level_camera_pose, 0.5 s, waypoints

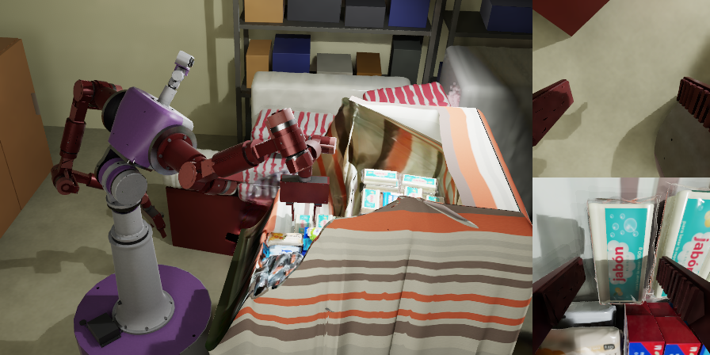R 128 1226 1551, 1 100 -1, 100 -1 -9, 62. L -521 1772 2142, 19 97 15, 62 0 -79, 92. Base. Head -43 35. Camera 1156, 0 56 83, 100 0 0
R532807638501600499600499491062 L370943785519597515562500421092 B500500500 E500500

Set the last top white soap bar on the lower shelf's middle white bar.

R532805638501600499600499491068
